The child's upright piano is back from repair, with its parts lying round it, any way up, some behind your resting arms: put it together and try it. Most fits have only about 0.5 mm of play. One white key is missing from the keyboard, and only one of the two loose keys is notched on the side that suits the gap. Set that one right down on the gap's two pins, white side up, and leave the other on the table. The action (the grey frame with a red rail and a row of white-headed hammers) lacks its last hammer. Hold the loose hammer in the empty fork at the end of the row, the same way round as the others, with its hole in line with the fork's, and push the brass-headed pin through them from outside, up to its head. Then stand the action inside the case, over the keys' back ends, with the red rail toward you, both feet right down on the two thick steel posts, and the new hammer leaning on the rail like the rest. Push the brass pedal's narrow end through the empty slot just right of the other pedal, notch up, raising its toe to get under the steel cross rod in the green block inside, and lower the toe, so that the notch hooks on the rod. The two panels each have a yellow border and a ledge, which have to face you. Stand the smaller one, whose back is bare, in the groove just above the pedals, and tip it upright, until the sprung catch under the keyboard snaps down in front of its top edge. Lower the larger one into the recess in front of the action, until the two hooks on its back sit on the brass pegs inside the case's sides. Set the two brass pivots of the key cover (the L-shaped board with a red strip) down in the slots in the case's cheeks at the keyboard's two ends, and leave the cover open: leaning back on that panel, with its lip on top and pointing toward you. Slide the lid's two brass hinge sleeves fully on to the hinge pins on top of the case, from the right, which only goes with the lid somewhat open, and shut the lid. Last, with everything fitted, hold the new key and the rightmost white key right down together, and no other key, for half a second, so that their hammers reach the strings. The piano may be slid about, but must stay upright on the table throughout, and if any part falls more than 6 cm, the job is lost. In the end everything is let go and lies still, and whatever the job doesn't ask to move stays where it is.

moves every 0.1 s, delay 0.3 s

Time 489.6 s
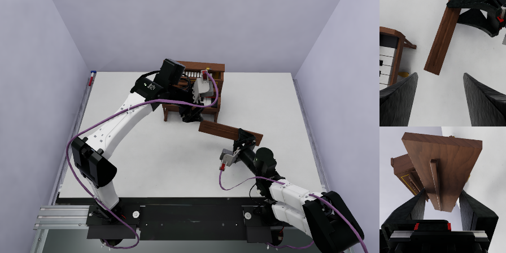C559 R553708364447519583486594470057 L518671366583556508507503400058

R476428508528491503490 L500498499
R478431507526492504490 L500498499
R472428506529489502490
R475430505527490504490
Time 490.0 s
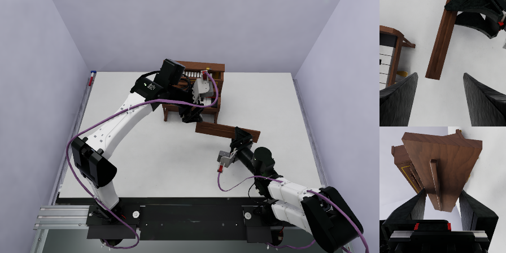C559 R549706364443516581494597476057 L518671366582556507507502400058

R477431506526491505490
R473429505528490504490
R477431504527491504490
R470429504528488502490
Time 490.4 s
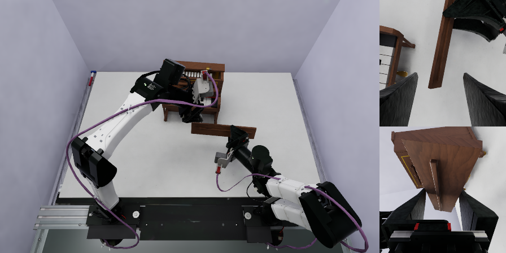C559 R545704365439515578500598481057 L518671366582556507507502400058

R476431503527490504490
R476431503526490504490
R475433502526490504490
R473433502526489503490
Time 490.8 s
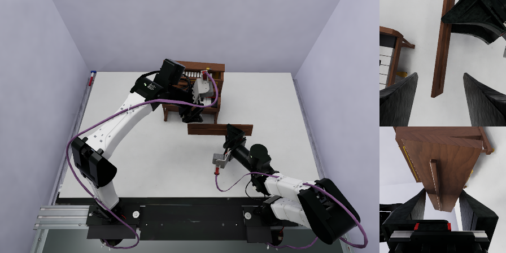C559 R541701365435514575506599487057 L518671366583556507507502400058

R473433502526489503490
R475435502525490504490
R479438501524492505490
R480440501523492505490
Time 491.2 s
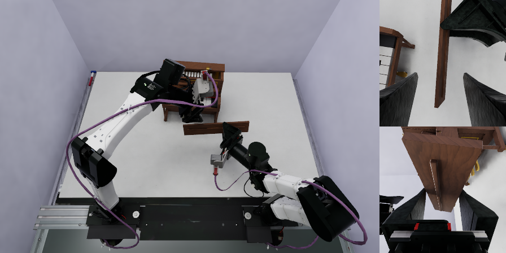C559 R537698365431512571511599494057 L518671366583556507507502400058

R481438500523492505490
R480436501523492506490
R482437501522492507490
R484441500521493507490
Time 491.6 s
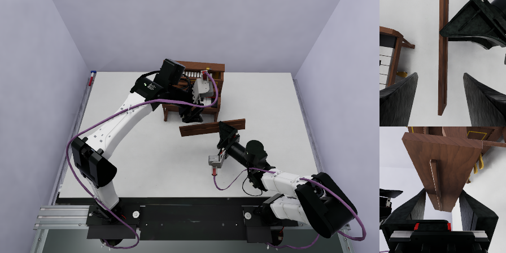C559 R534697366428512568515599499057 L518671366583556507507502400058

R486444500519494507490
R487444501519495507490
R488444501519495508490
R488445501518495508490
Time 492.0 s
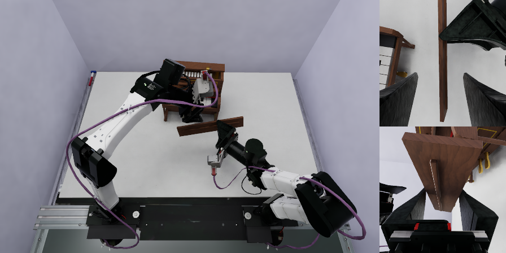C559 R532695366425511566517599503057 L518671366583556507507502400058

R489446501517495508490
R489445501517495509490
R491449500516496509490
R495459498514497507490
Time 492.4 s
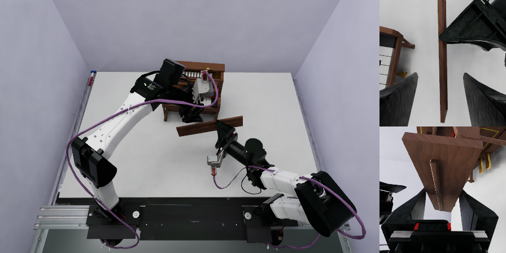C559 R531694366425510565518598505057 L518671366583556507507502400058

R498471497511499506490
R500479497508500504490
R501484498506500504490
R502490500503501502490
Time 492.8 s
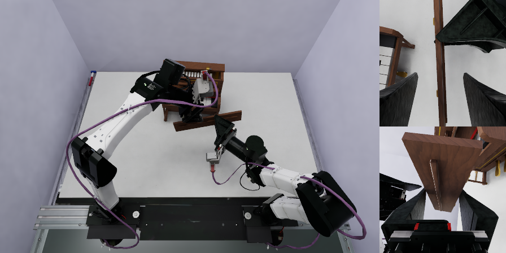C559 R529686367422501563513598514057 L518671366583556507507502400058

R502495501
R502500501
R502503502
R501505502
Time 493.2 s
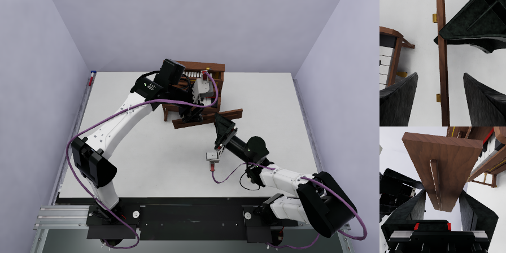C559 R528681366422495562510597521057 L518671366583556507507502400058

R501505502
R501505502
R501505502
R501505502
R501504502
R500503501
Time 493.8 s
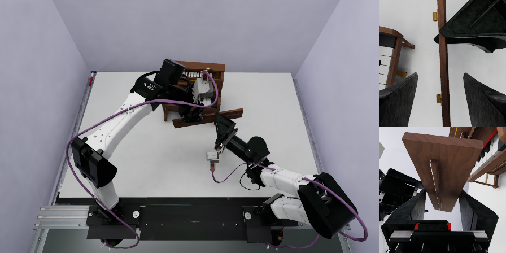C559 R528680366422494562509597521057 L518671366583556507507502400058

hold
hold
hold
hold
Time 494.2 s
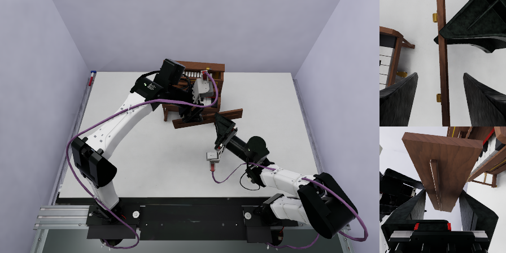C559 R528681366422495562510597520057 L518671366583556507507502400058

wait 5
L501500500
L501501500
L504502501
L506503501500499499500
L508505501
L511508501500498499500
L511511500498497499500
L511511501498496499500
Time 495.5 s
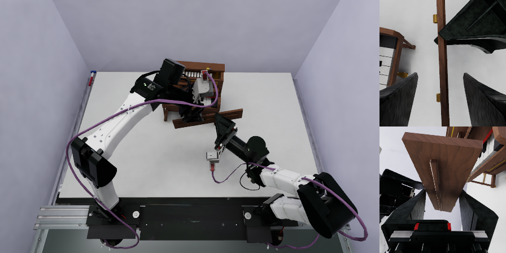C559 R528681366422495562510597520057 L519671366583555507506503400058

L508509502498496500500
L507507504498495500500
L508508504498495500500
L507509503498495501500
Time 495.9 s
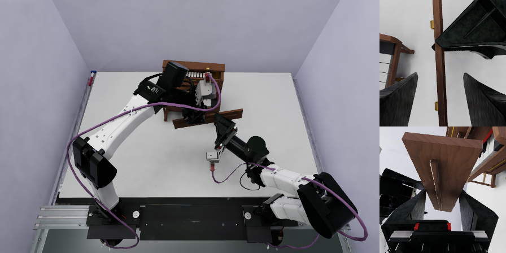C559 R528681366422495562510597520057 L522672365584554507506503400058

L507512503498496501500
L507512503498496501500
L506512503497496501500
L504511503497496501500
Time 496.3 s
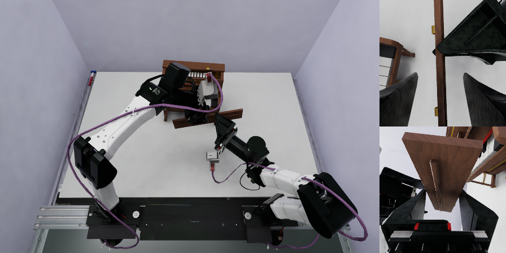C559 R528681366422496562510597520057 L524672365585552508507504400058

L503510503497496502500
L502511503498496502500
L502511503498496502500
L502511502497497502500
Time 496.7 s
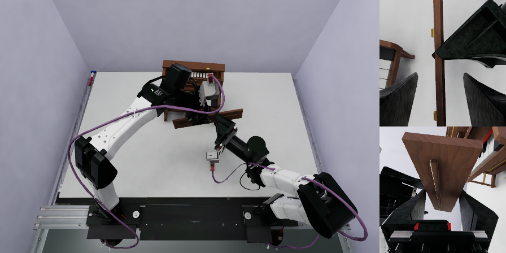C559 R528681366422496562510597520057 L525673365585552509508504400058

L501509502498497502500
L501505502
L501505502
L501504501
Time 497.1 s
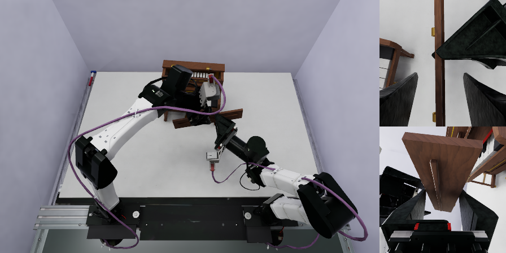C559 R528681366422496562510597520057 L525674366585553510510503401058

L500504501
L500504501
L500504501
L501503501
